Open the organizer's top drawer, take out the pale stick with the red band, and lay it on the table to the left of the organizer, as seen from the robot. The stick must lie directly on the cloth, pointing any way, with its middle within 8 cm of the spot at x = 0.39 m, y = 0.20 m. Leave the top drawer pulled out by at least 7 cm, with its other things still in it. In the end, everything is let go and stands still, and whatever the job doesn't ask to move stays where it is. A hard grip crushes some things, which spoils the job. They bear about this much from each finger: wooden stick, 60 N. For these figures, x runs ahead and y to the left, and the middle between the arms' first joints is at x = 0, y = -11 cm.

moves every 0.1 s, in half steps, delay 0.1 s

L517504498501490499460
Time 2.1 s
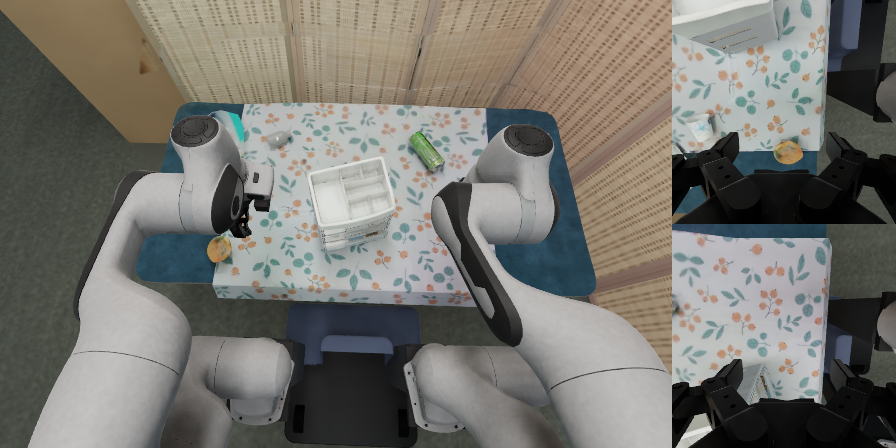C567 R567689327502600500498500400085e565605209 L443688332500600501495501400085e439605212

L533506494502480496460
L560514491503468494460
L574516489505458493460
L585520489505452493460
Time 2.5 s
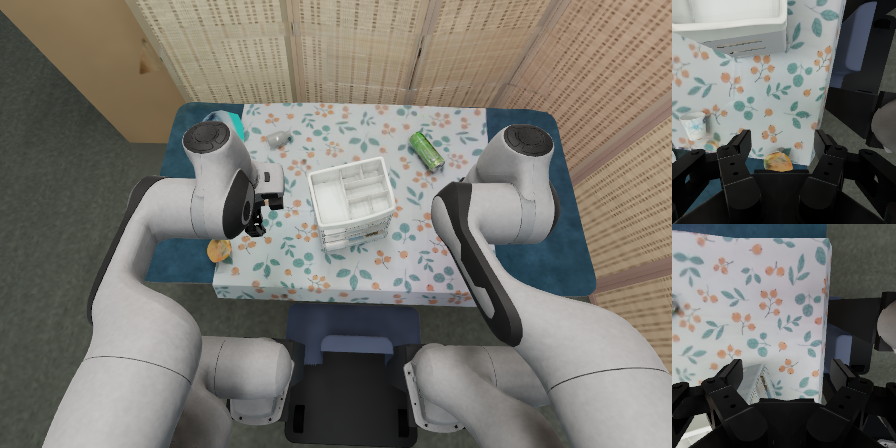C567 R567689327502600500498500400085e565605209 L454690331504600504518503402052e440606211

L588520487505450493460
L587520488505450493460
L588520487506450492467
L587520488506450492476
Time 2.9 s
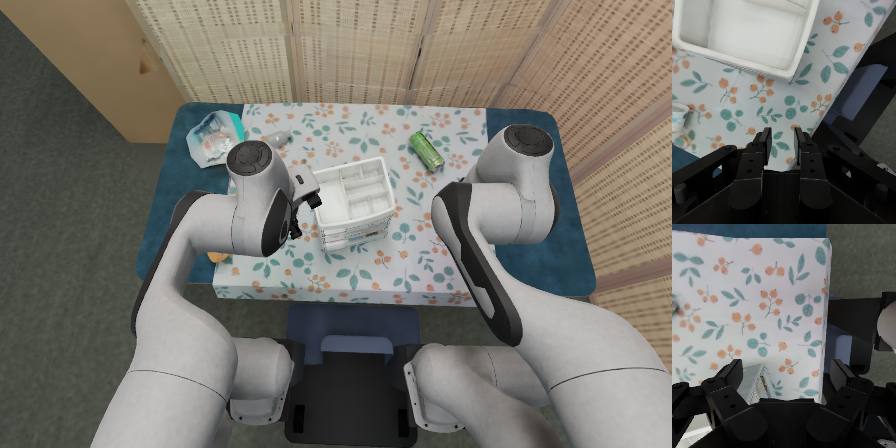C567 R567689327502600500498500400085e565605209 L472694328507599509555504416014e444608208

L588520487505450493486
L588522490506450492500
L585522492507450493500
L575532496512450492500
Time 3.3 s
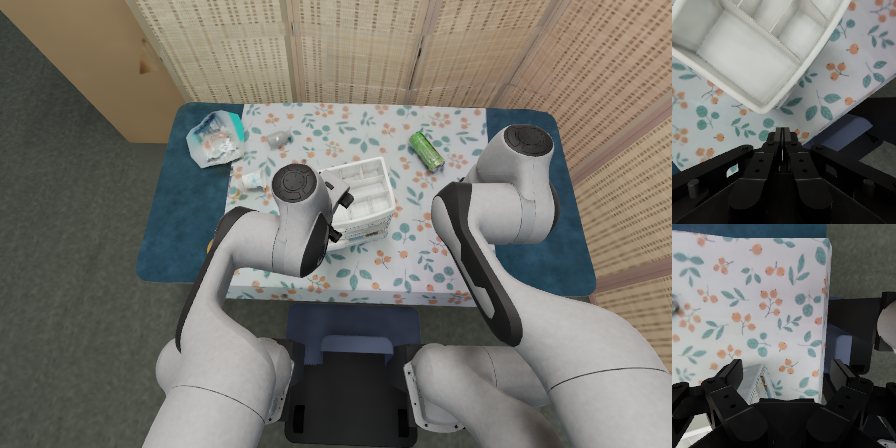C567 R567689327502600500498500400085e565605209 L491698326508598517583503444001e448610205

L571538500516450494500
L556548505521454494499
L552552509523456495499
L539558516528456496499
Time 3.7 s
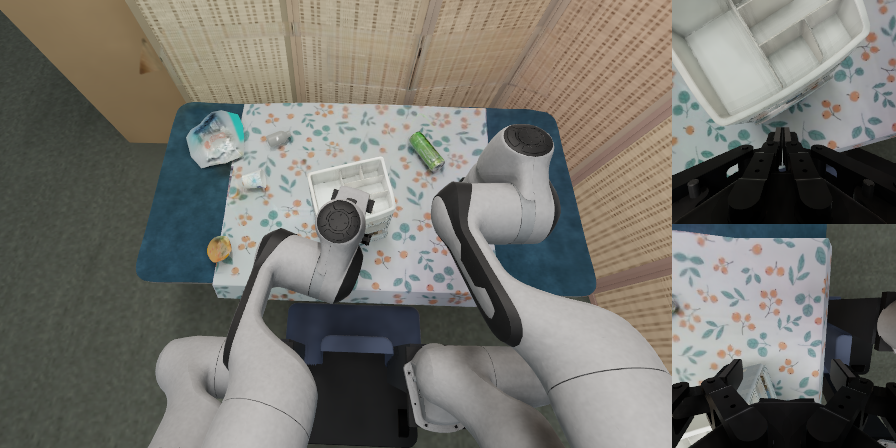C567 R567689327502600500498500400085e565605209 L503707327504594533597503477001e456612204

L533562518530458497499
L526564520531462498499
L525560521528462498499e600554487
L520552519524468500499e594564481
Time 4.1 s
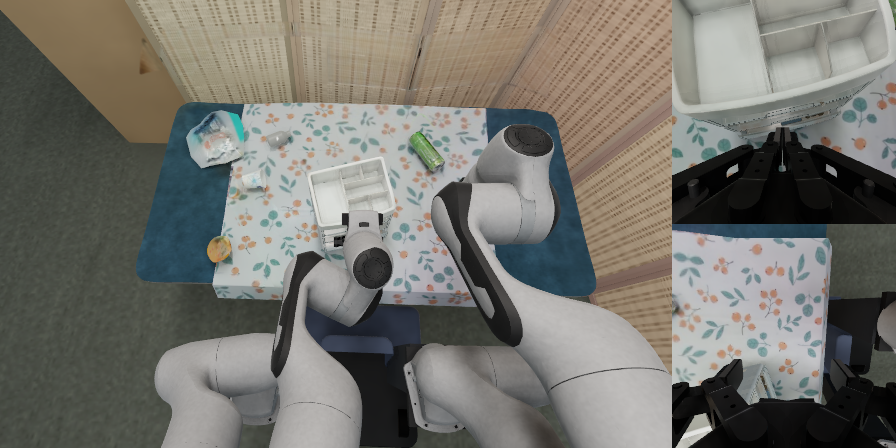C567 R567689327502600500498500400085e565605209 L509719331494585552600502508001e470619203

L518542516523472501499
L517530509516480499499
L511522506510486499499
L506510503504494499499
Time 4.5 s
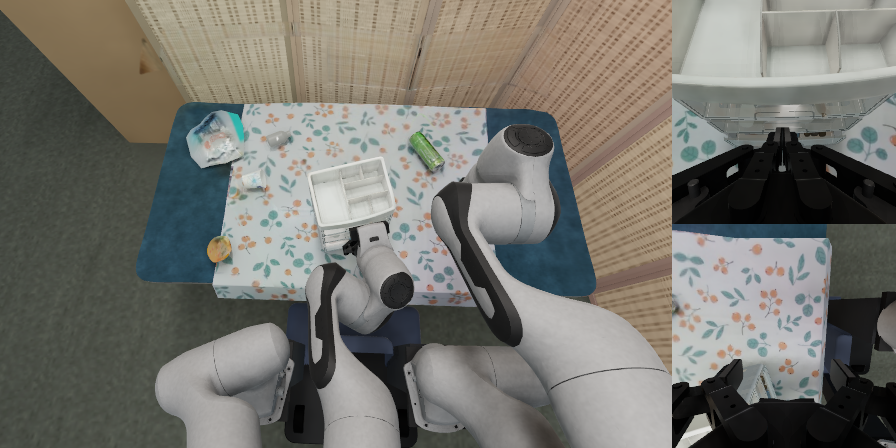C567 R567689327502600500498500400085e565605209 L512726333484578561597500525001e483629199

hold
hold
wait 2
L497512508
L495522515503498500499
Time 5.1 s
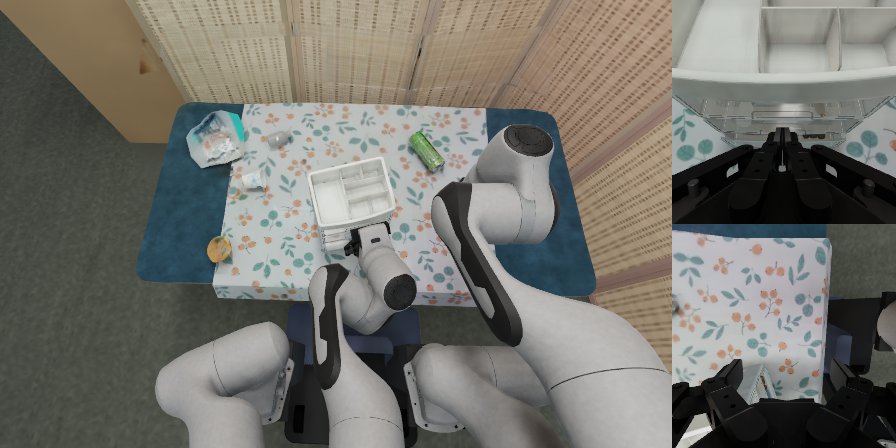C567 R567689327502600500498500400085e565605209 L512727333484577561597501525001e485631200

L494526520
L498518515
L501512507501500499499
L500508508
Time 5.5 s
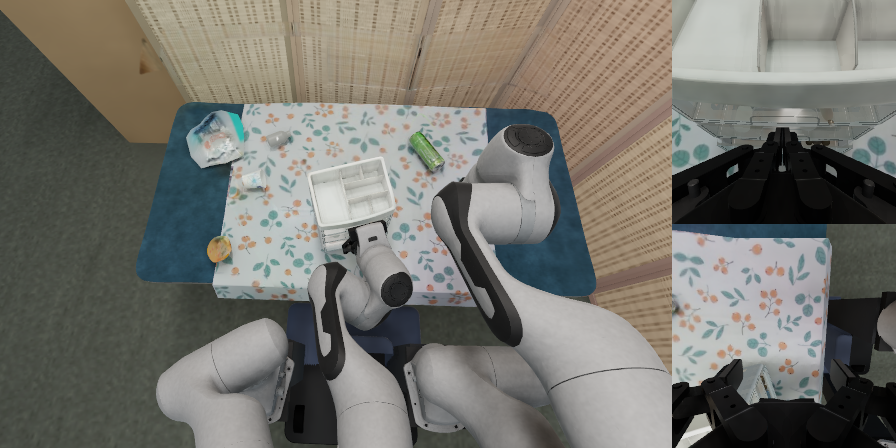C567 R567689327502600500498500400085e565605209 L510731336483576563597500526001e489631203

L498506513
L498506515
L499506514501500501499e515506513
L500506511e512508508
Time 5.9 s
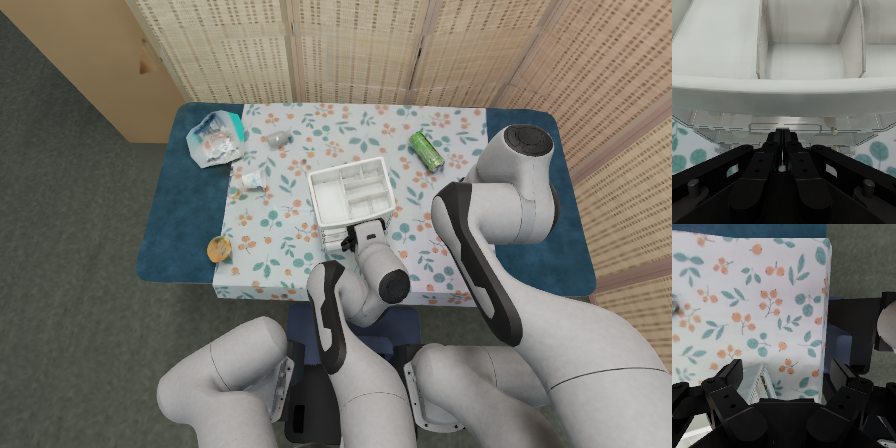C567 R567689327502600500498500400085e565605209 L510732339483576563597500526001e491631206

L501502507
L501500504
hold
hold
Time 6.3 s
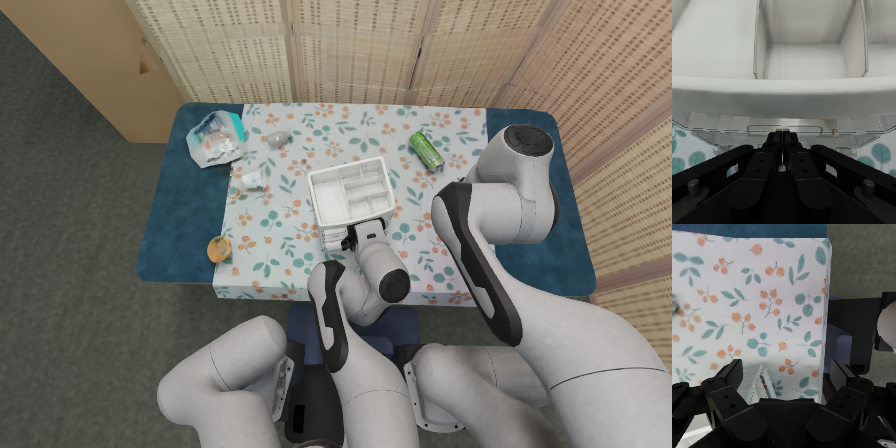C567 R567689327502600500498500400085e565605209 L510732339483575563597500526001e492632206

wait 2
L500500503500500500534
L500500503500500500534
L501500501500502500531
L503500500500502500522
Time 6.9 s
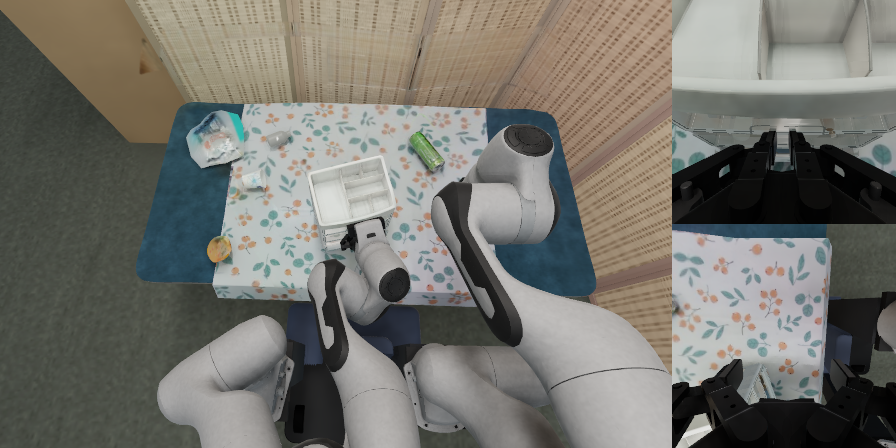C567 R567689327502600500498500400085e565605209 L510732340483575564597501525023e493632207

L499500499499500499512
L497500500500498500507
L500498500501500499507
L499500499500500500507
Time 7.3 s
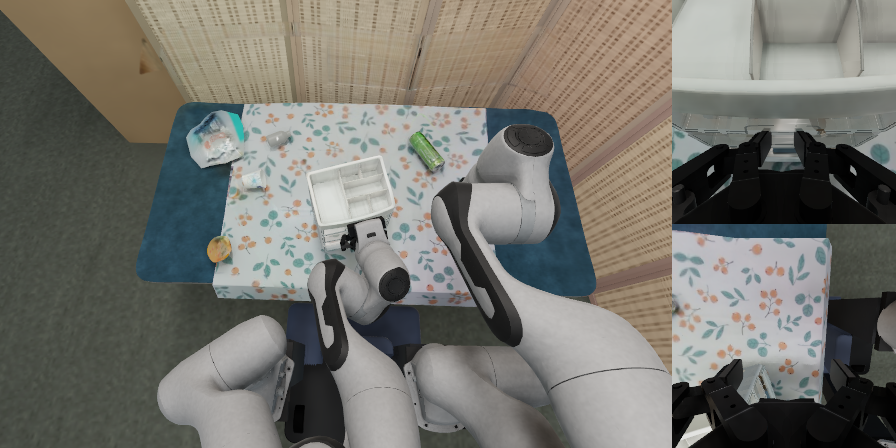C567 R567689327502600500498500400085e565605209 L510732340483575564597500526027e492631206

L504500480497500500508
L510498464496500498507
L517498444493500498507
L518500437493500498507
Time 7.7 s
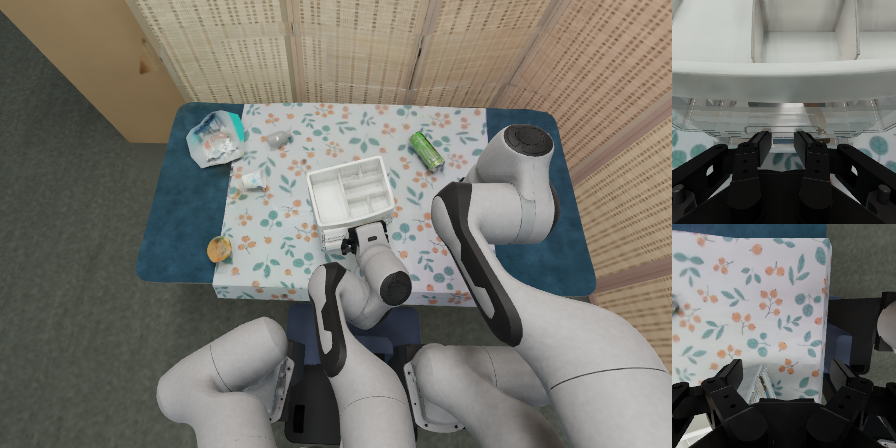C567 R567689327502600500498500400085e565605209 L511732334484577561597500526028e488631202

L518500434492500497507
L517500436492500497507
L510500458493500498507
L508500468494500500507e477512472
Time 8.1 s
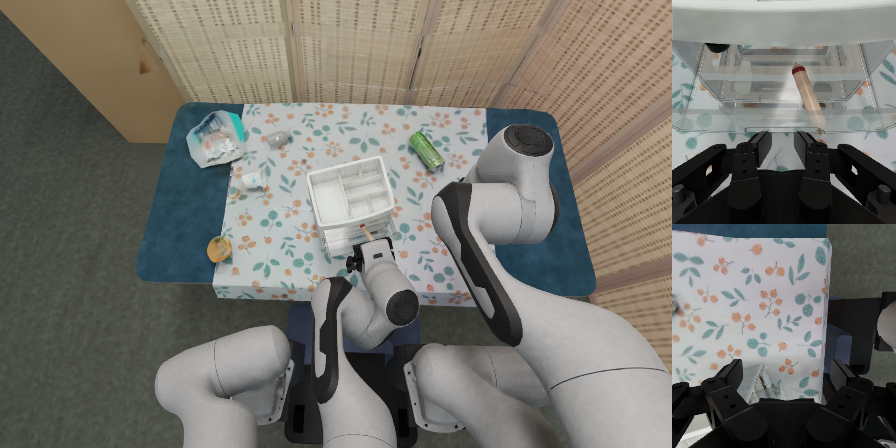C567 R567689327502600500498500400085e565605209 L515732321485581557597500525028e479632194

L507500472497500500507e480514475
L509500465497500500507
L507500469497500500507
L503500486497500500507
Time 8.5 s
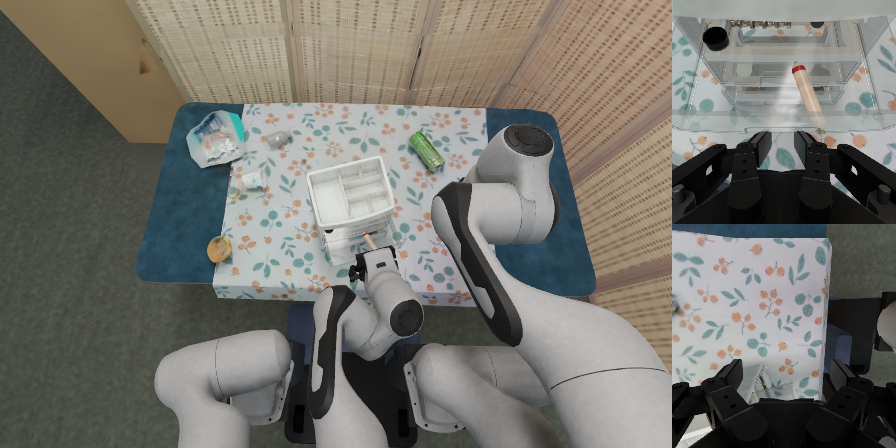C567 R567689327502600500498500400085e565605209 L516732315486582555597500525028e474633190

L503500492497498500507
L503500489497500500507
L504500483497500500507
L505500482497500500507e486512485
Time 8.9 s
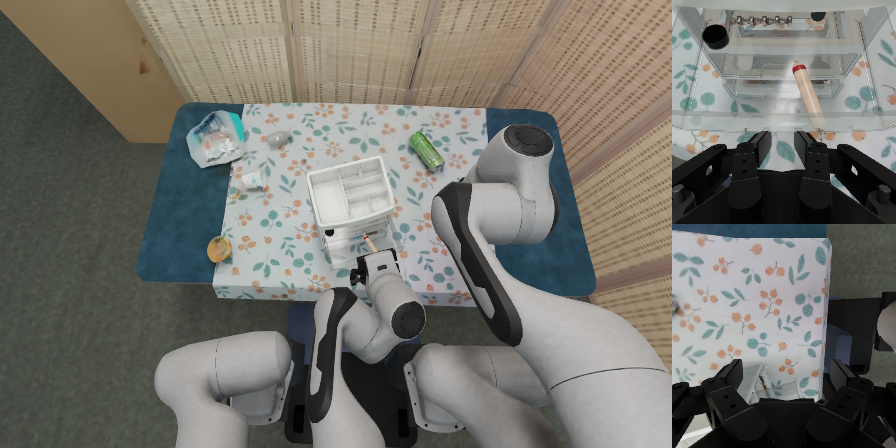C567 R567689327502600500498500400085e565605209 L517732313486583554597500525028e472633189

L505500485497500500507e489512485
L503500486499500501507
L503500492500500500507
L502500496500500500507
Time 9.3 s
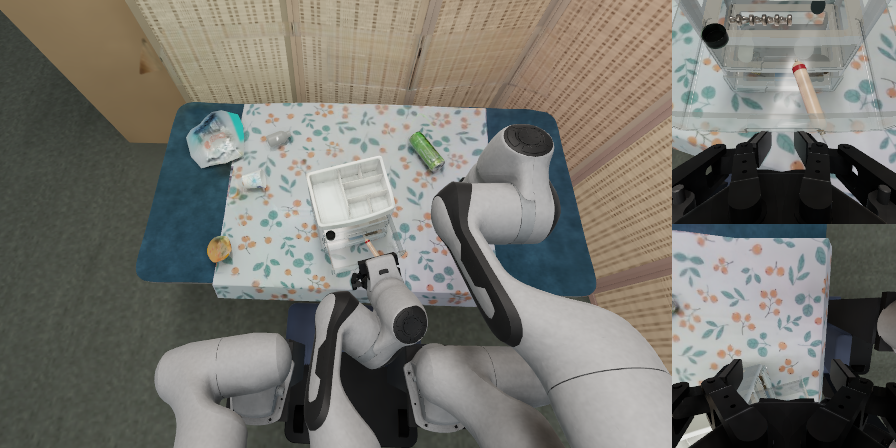C567 R567689327502600500498500400085e565605209 L517732311486584553597500525028e470634187

L500500500500500500507
L500500500500500500507
L500500500500500500493
L500500500500500500493
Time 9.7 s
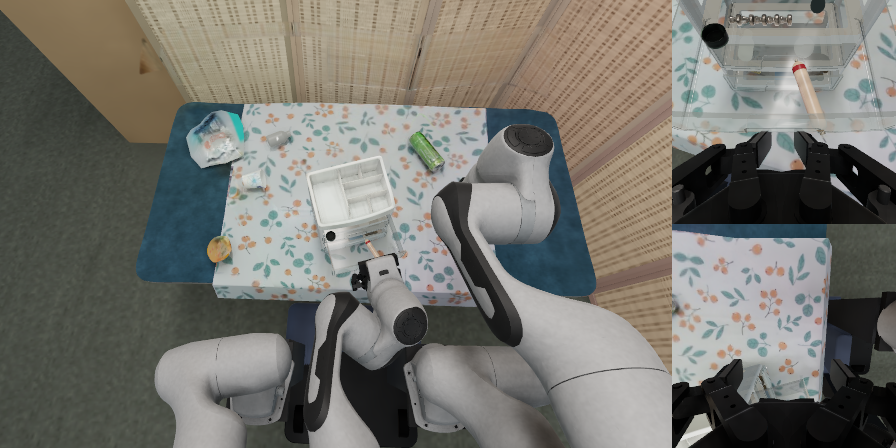C567 R567689327502600500498500400085e565605209 L517732311486584553597500525028e470634187

L500500500500500500493
hold
hold
hold
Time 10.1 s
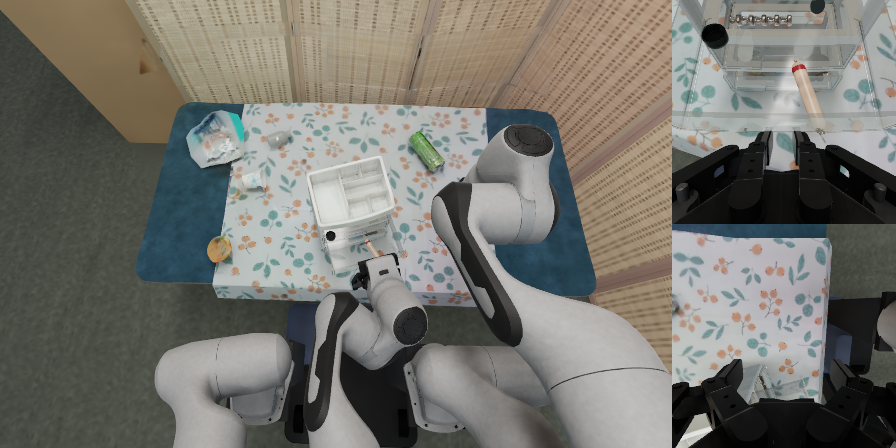C567 R567689327502600500498500400085e565605209 L517732311486584553597500526021e469632188

L502498490492502494500
L505496482484504488500
L508486471468506477500
L510480466460506471500
L511440474461496479500
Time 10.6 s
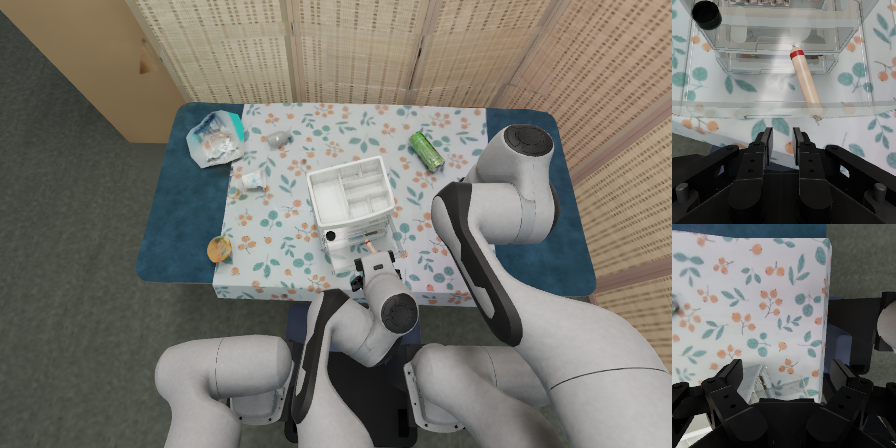C567 R567689327502600500498500400085e565605209 L520730305501594535597490524021e464624192

L511406485466486490500
L514396515474478502500
L507418543476474506500e551488535
L495476586479476506500
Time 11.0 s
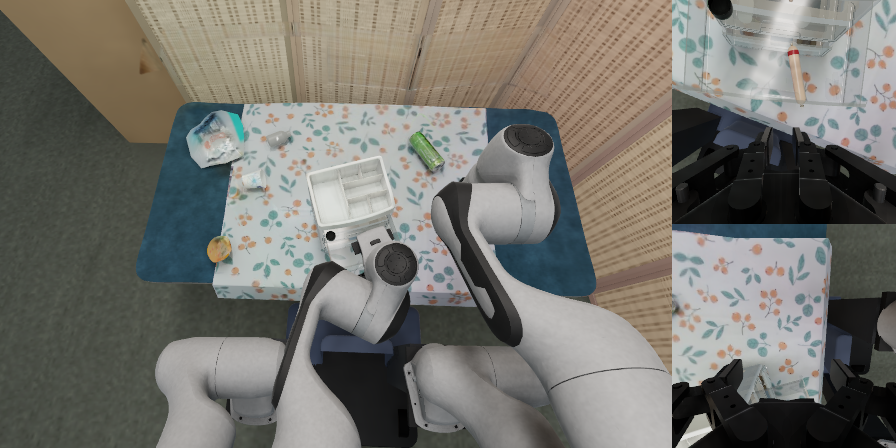C567 R567689327502600500498500400085e565605209 L521712307500599515591494540021e462617201

L497512598481482503500
L498530575489490502500
L501516551494492503500
L503502519
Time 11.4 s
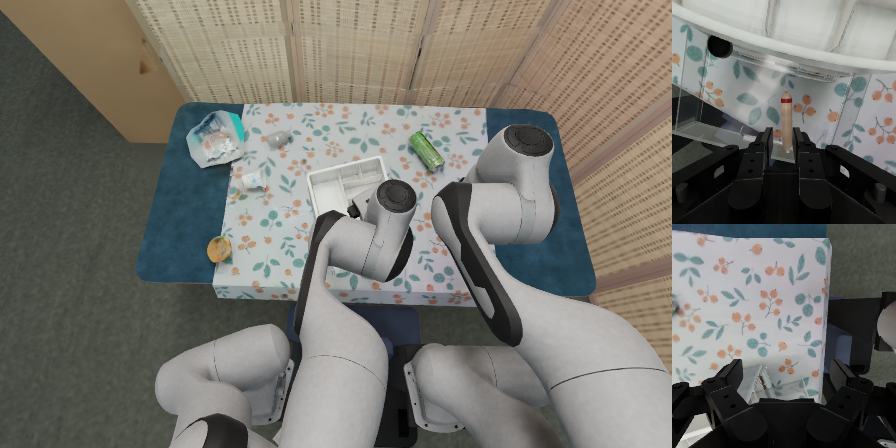C567 R567689327502600500498500400085e565605209 L520714324498600505587499549021e473611217

L504502504
hold
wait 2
L500514500500500500509
L501526499500500500509
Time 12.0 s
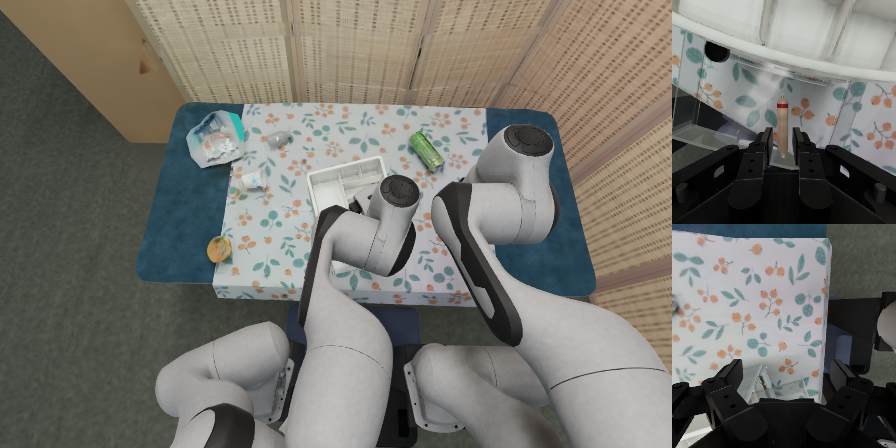C567 R567689327502600500498500400085e565605209 L520715324497600505587500550024e475610220

L500544497500500500506
L501548499
L501542501
L503534503
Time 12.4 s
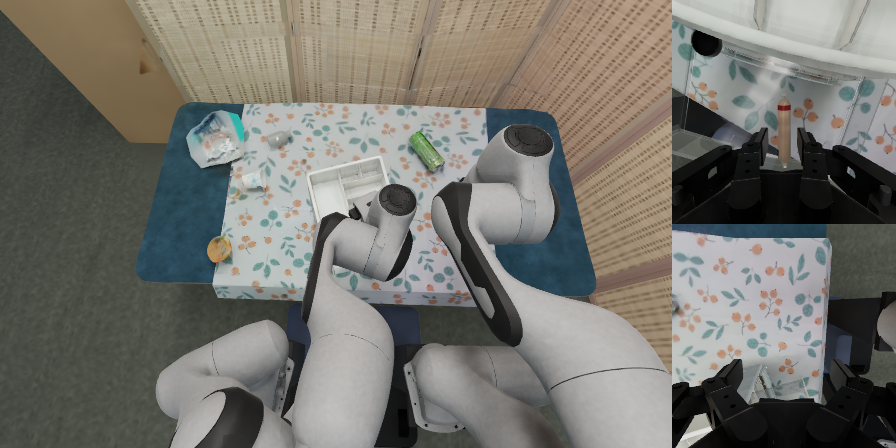C567 R567689327502600500498500400085e565605209 L520724323497600505587500550030e476610223

L501522501
L501516501
L501508501
hold
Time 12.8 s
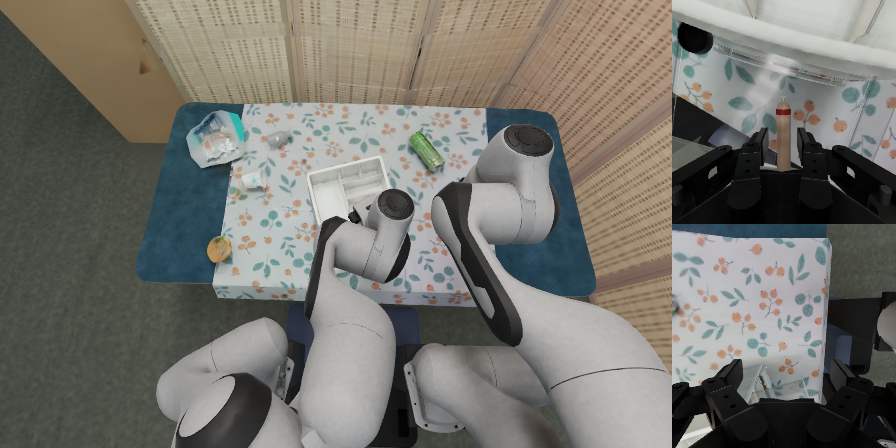C567 R567689327502600500498500400085e565605209 L520728323497600505587500550030e477609226

hold
hold
hold
L500500500500500500470
L500500500500500500470
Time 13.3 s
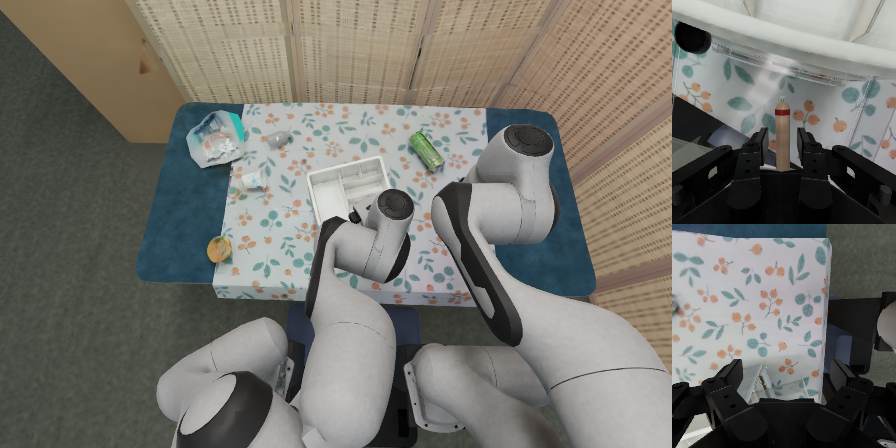C567 R567689327502600500498500400085e565605209 L520728324497600505587500550026e477609226

L500498500500500500474
L500500500500500500484
L499500499500500500486
L499500499500500500486
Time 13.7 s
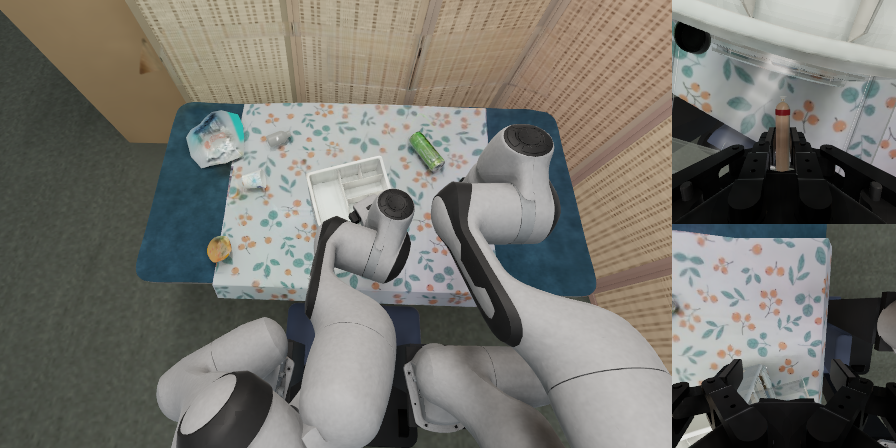C567 R567689327502600500498500400085e565605209 L521728324497600505587500550014e477609225

L499484501500500500486
L499466501
L496430501
L492408500
L464404490
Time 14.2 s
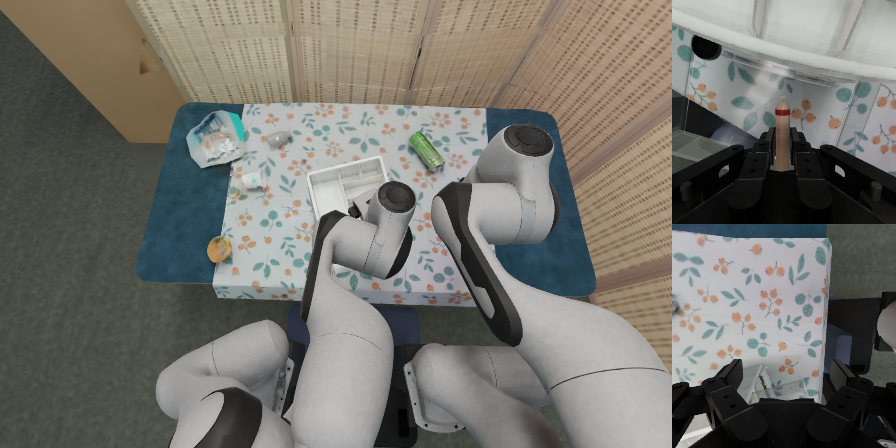C567 R567689327502600500498500400085e565605209 L520715324498600505587499550014e474611219

L437416482
L404454472
L390484468
L381504465500498500490
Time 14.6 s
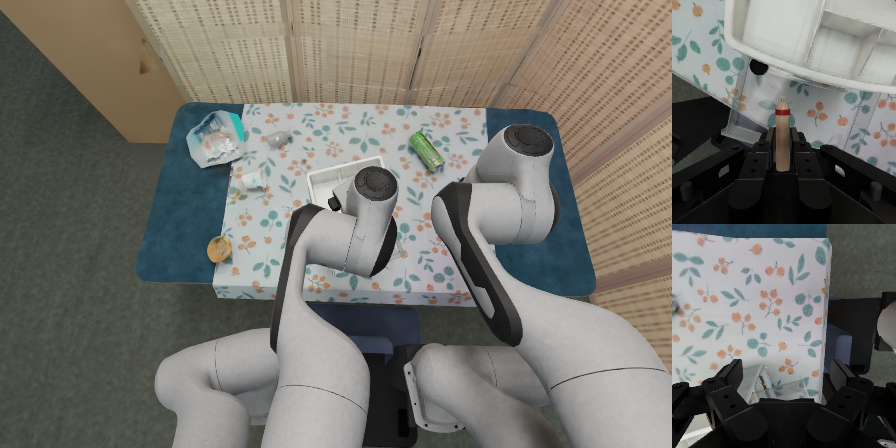C567 R567689327502600500498500400085e565605209 L502704320497600505587500550014e468615206

L385500467
L386508482
L385524499500498500490
L393550531
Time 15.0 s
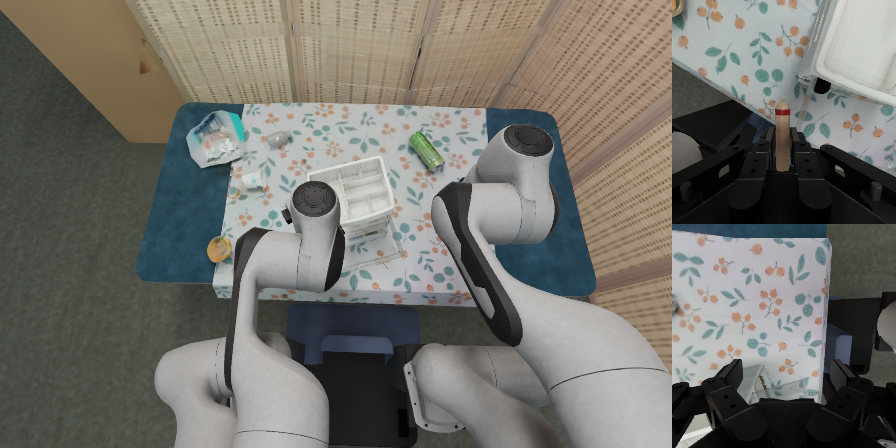C567 R567689327502600500498500400085e565605209 L478707316497600504586500552014e465619199

L403562551
L412572564e532436612
L411572566e521434633
L414570566
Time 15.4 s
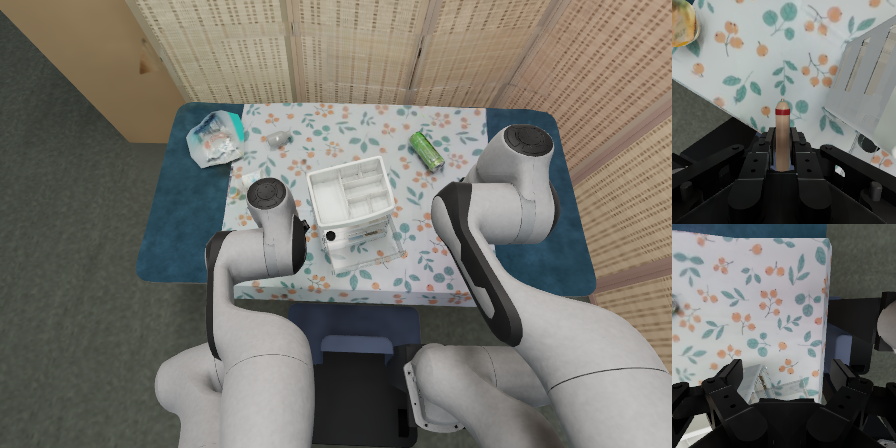C567 R567689327502600500498500400085e565605209 L458721327498600504585500552014e467609217

L415570564500498500490
L415572564
L414570566
L424576559
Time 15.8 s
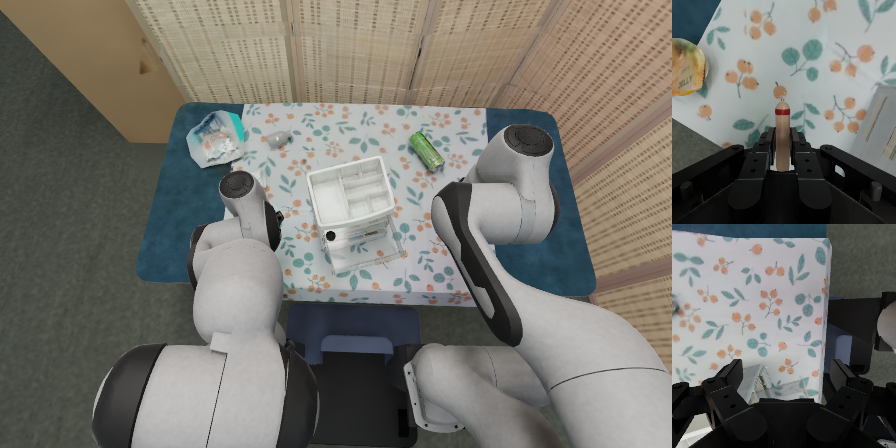C567 R567689327502600500498500400085e565605209 L439737340498600504585500553014e457600249

L434580552
L463580531
L482576519e346532584
L495570510e384536569
